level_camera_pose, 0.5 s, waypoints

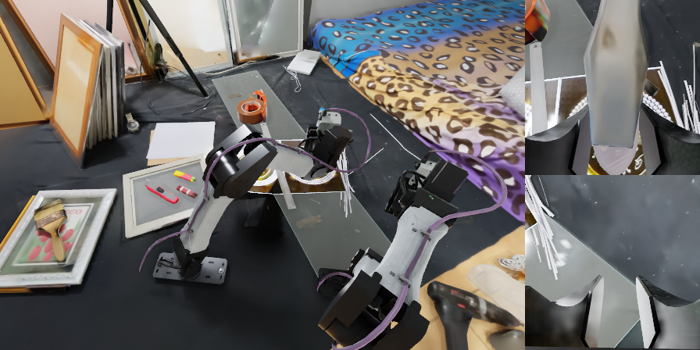R 384 593 344, 32 72 61, 88 0 -47, 33. L 190 592 618, 5 21 98, 100 4 -6, 43. Camera 722, 0 79 61, 100 0 0
R596648336532572561588500453033 L547648405505521598600504494043

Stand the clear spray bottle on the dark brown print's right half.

L547648403503519598600502496000
